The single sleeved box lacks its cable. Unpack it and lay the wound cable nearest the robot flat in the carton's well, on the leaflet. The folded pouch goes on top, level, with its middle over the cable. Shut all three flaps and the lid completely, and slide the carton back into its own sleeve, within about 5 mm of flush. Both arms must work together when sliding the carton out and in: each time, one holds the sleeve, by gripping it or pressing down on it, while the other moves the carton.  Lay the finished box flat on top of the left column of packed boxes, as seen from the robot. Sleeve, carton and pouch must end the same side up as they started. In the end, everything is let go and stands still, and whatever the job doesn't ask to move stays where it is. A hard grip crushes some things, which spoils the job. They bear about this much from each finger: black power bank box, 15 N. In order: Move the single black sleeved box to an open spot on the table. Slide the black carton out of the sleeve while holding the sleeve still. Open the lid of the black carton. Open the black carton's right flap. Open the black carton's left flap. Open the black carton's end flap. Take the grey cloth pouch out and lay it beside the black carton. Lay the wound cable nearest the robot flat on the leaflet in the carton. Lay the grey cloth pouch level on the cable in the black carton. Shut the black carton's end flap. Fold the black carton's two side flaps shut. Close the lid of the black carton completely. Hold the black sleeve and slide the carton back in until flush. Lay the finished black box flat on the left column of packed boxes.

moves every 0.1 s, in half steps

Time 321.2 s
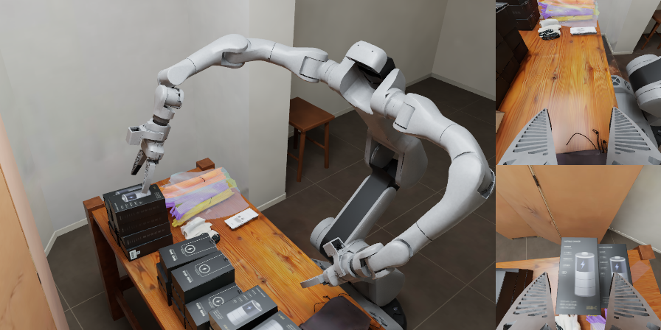C534 R397763606463591481454500589113e483675677 L551811537463577552582501557110e631675501 E500549

done
